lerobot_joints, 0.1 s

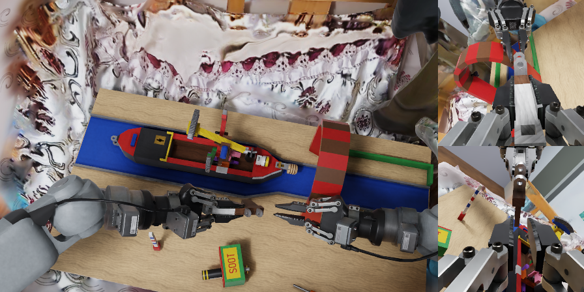R joints 15 20 -82 105 31 46 -14, 392 -50 338, 18 98 -9, 80 -9 59, 16. L joints -9 -17 57 -116 -34 -18 35, 383 29 363, 14 -91 -39, -81 12 -57, 14. Camera 106 59 1290, 40 1 -92, 3 -100 0
{"right_j1.pos": 15.4, "right_j2.pos": 19.6, "right_j3.pos": -82.0, "right_j4.pos": 104.5, "right_j5.pos": 30.7, "right_j6.pos": 45.9, "right_j7.pos": -14.2, "right_grip.pos": 16, "left_j1.pos": -8.8, "left_j2.pos": -17.4, "left_j3.pos": 56.6, "left_j4.pos": -116.0, "left_j5.pos": -33.8, "left_j6.pos": -17.7, "left_j7.pos": 35.1, "left_grip.pos": 14}

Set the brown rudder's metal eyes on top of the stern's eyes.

{"right_j1.pos": 18.5, "right_j2.pos": 13.5, "right_j3.pos": -82.2, "right_j4.pos": 107.6, "right_j5.pos": 34.8, "right_j6.pos": 42.1, "right_j7.pos": -19.4, "right_grip.pos": 24, "left_j1.pos": -11.9, "left_j2.pos": -16.7, "left_j3.pos": 55.7, "left_j4.pos": -113.4, "left_j5.pos": -35.6, "left_j6.pos": -13.6, "left_j7.pos": 41.8, "left_grip.pos": 0}
